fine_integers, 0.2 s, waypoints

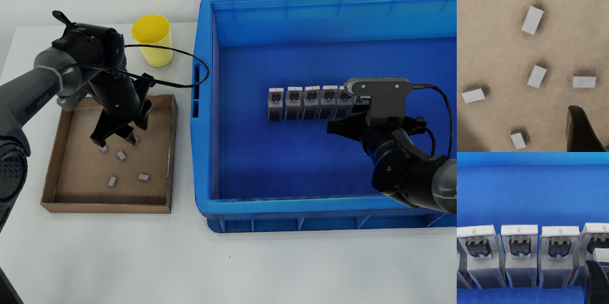R 379 -180 89, 84 -2 -55, -2 -100 1, 15. L 355 220 52, -2 1 -100, 87 -50 -2, 27. Camera -19 -1 715, 45 7 -89, 3 -100 -6
37902,-18049,8916,27507,-168,14859,1524,35536,21959,5177,-27034,-15683,216,2719

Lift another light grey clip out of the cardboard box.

38144,-18146,8900,27513,-313,14932,1246,35472,22244,4340,-26876,-15735,339,2750
